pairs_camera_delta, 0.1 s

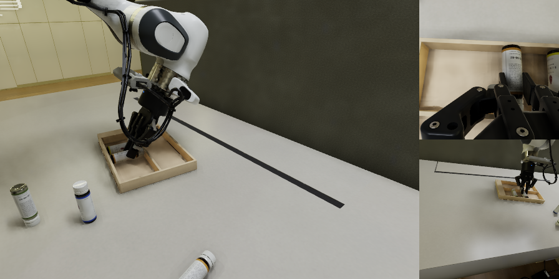R -195 28 632, -48 87 10, -52 -37 77, 24. Camera 334, -1 -90 -44

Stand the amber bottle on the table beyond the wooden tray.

position x=+2 y=-51 z=-24 rotation rx=+4.4 ry=-1.9 rz=-7.5 grip=-24
